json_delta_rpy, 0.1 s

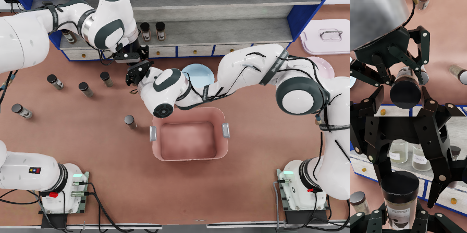R 471 206 180, 79 40 -46, 46 -89 1, 44. L 471 197 228, 1 -1 -100, -1 100 -1, 63. Camera -88 27 1045, 35 0 -94, -1 -100 -1

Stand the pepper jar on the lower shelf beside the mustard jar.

{"right": {"grip": 0.04}, "left": {"grip": 0.70}}
